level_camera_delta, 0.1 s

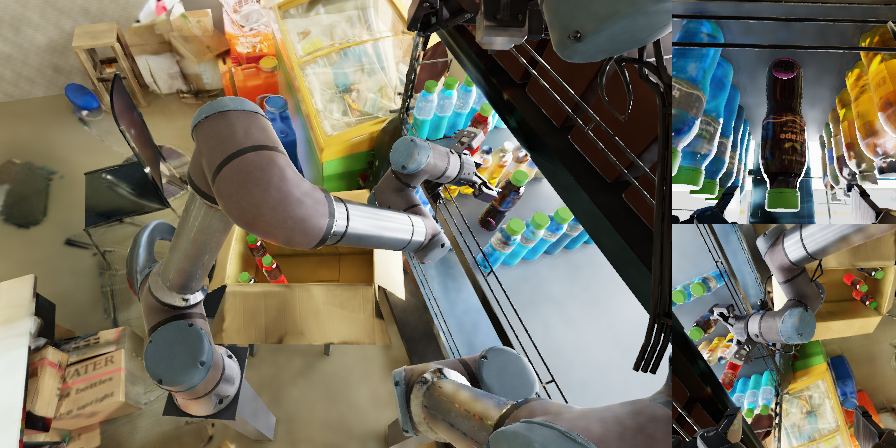R 175 278 497, 6 86 50, -100 2 8, 87. L 405 700 627, 81 52 26, -29 -3 96, 88. Camera 932, 2 82 57, 100 -3 0

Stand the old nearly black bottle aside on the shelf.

R500500500 L506504495501502499500
